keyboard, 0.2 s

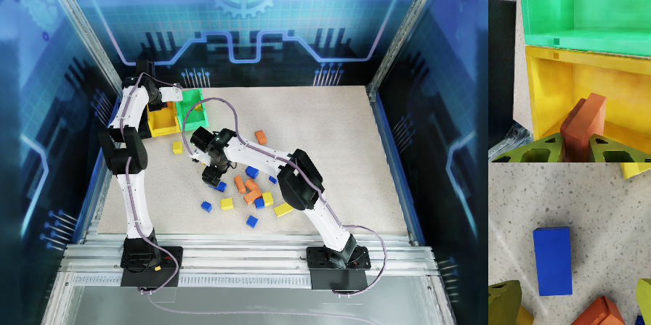R -121 859 444, -18 98 12, 44 -3 90, 70. L -356 809 745, -4 85 52, 20 52 -83, 11. Camera 943, -2 87 49, 100 3 0

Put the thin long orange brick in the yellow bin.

R> x1 L> x11
